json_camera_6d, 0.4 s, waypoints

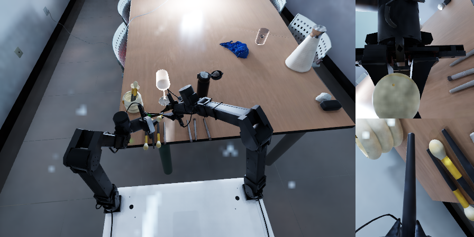R -71 -26 924, -79 17 58, 38 88 26, 12. L -83 -11 889, 90 -35 26, 27 92 28, 13. Camera 881, -2 -57 -82
{"right": {"position": [-0.071, -0.026, 0.924], "rotation": [0.469, -0.432, 0.770, 0.384, 0.885, 0.263], "gripper": 0.012}, "left": {"position": [-0.083, -0.011, 0.889], "rotation": [0.335, 0.183, -0.924, 0.272, 0.920, 0.282], "gripper": 0.013}}

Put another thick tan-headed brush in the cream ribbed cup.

{"right": {"position": [-0.071, -0.026, 0.925], "rotation": [0.472, -0.433, 0.768, 0.386, 0.885, 0.262], "gripper": 0.027}, "left": {"position": [-0.084, -0.010, 0.889], "rotation": [0.335, 0.180, -0.925, 0.272, 0.922, 0.277], "gripper": 0.000}}
